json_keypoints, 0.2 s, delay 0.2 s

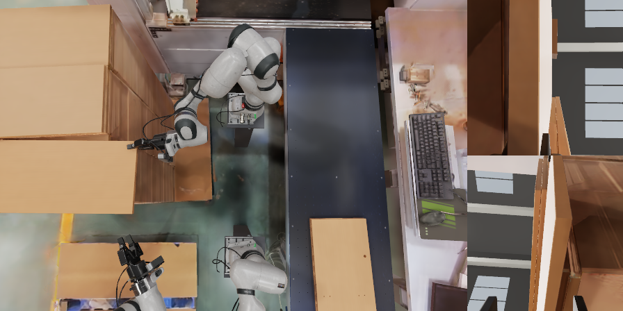R -569 -285 453, -48 88 -3, 8 0 -100, 60. L -583 110 427, -98 -18 -3, -3 0 100, 20. Camera -114 -91 1513, 0 15 -99, 100 2 0
{"right": {"points": [-511.4, -390.5, 456.9, -571.9, -285.2, 492.5, -565.6, -285.0, 412.9]}, "left": {"points": [-465.5, 131.8, 431.2, -584.0, 109.7, 447.2, -582.7, 109.5, 407.7]}}

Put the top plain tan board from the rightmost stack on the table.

{"right": {"points": [-511.7, -390.6, 456.8, -572.1, -285.4, 492.8, -565.8, -285.1, 412.7]}, "left": {"points": [-376.4, 138.0, 447.2, -494.9, 117.9, 454.2, -494.4, 118.0, 434.2]}}
